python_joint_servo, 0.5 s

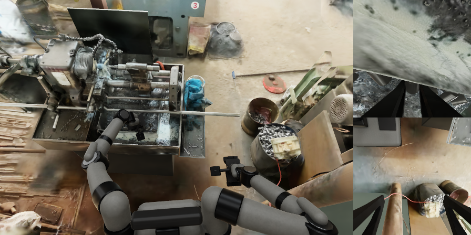R joints -62 110 -94 -141 -10 19 -39, 216 -292 144, 13 7 -99, 99 0 13, 89. L joints -49 25 -50 -60 -66 -42 -56, 547 183 47, 18 11 -98, -32 95 5, 19. Camera -38 -24 1223, 47 -3 -88, -6 -100 0
right.servo_j([-1.079, 1.918, -1.644, -2.459, -0.166, 0.335, -0.679])
right.gripper.move(0.089)
left.servo_j([-0.859, 0.433, -0.878, -1.054, -1.156, -0.738, -0.985])
left.gripper.move(0.019)

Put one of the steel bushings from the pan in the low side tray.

left.servo_j([-0.941, 0.541, -0.936, -1.229, -0.967, -0.700, -1.101])
left.gripper.move(0.000)
